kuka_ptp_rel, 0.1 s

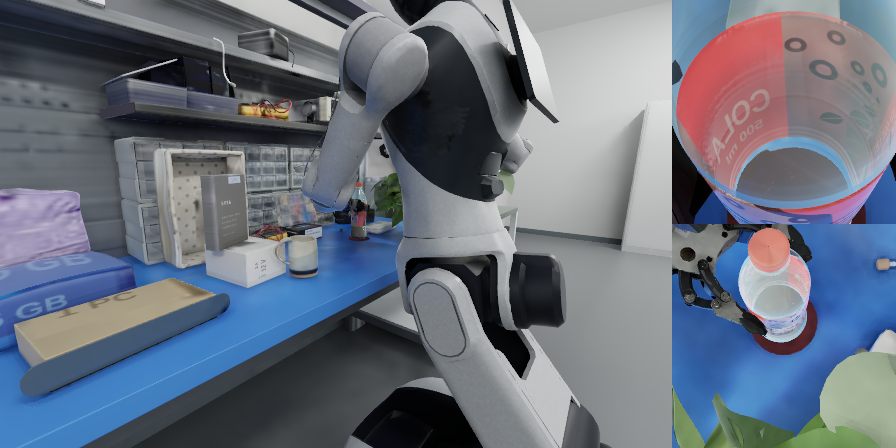R joints -107 -27 140 -125 3 -21 71, 375 -328 340, 61 52 -60, 64 -76 -1, 120. L joints 44 -100 -38 -52 71 -33 -7, 435 -264 128, 17 -95 -27, -98 -18 1, 68. Camera -326 724 298, 66 -73 -19, -74 -67 0

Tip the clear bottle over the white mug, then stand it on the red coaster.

L: GRIP(34.7)
